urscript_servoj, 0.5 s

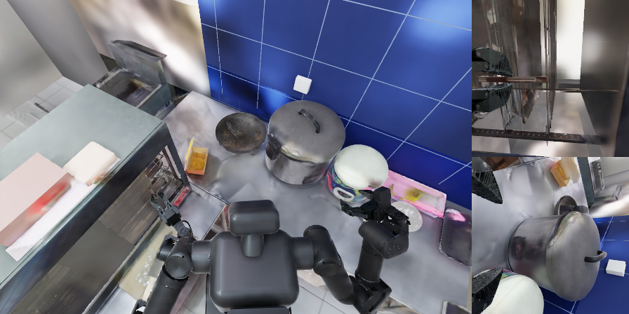R joints 21 -25 -71 -152 4 75 96, 272 -439 409, 76 32 -57, 39 -92 2, 95. L joints 49 27 7 -146 21 -1 59, 331 431 345, 77 64 0, 64 -77 2, 11. Camera -171 39 1419, 55 0 -84, -3 -100 -2
servoj([0.3743, -0.4380, -1.2331, -2.6552, 0.0760, 1.3164, 1.6789]) # right
rq_move(0) # right
servoj([0.8580, 0.4733, 0.1231, -2.5472, 0.3699, -0.0133, 1.0215]) # left
rq_move(226) # left

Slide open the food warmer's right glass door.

servoj([1.4244, 0.3029, 0.4179, -2.4346, 0.5178, -0.5708, 0.6914]) # left
rq_move(255) # left
